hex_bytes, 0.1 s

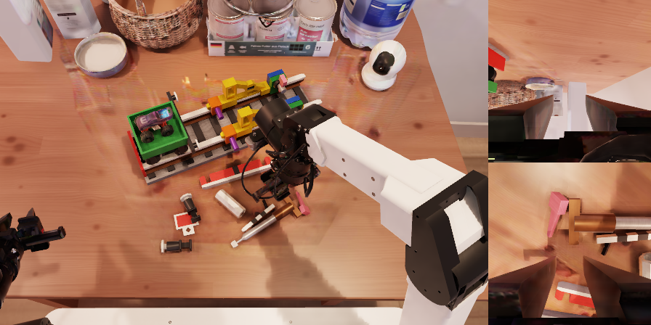R 107 730 309, 2 100 6, -83 5 -56, 27. L -349 634 209, -19 58 79, -97 0 -23, 34. Camera 784, 3 90 44, 100 -3 0

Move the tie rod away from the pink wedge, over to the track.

7FC80581C7FF8097FFB218008008008008008009D2
